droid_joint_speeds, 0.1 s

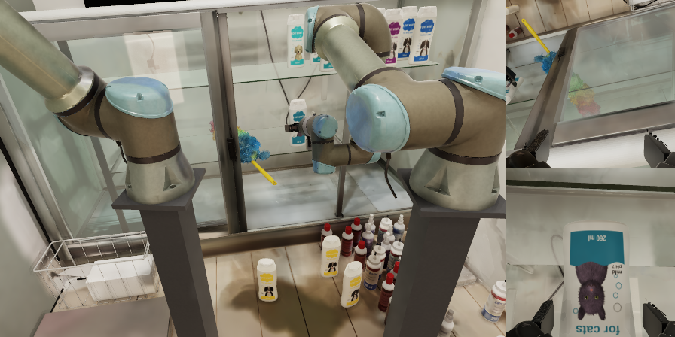R joints 102 -15 104 -250 -86 -1, 652 -11 569, 90 27 -34, -29 96 0, 82. L joints 72 -126 112 -103 -82 -15, 374 364 1096, 46 0 -89, 1 100 1, 88. Camera -566 2 1048, 86 14 -48, 12 -99 -6

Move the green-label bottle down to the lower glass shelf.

[0.01, -0.23, 0.50, -0.25, -0.09, 0.03, 0.07, 0.00, 0.00, 0.00, 0.00, 0.00, 0.00, 0.00]
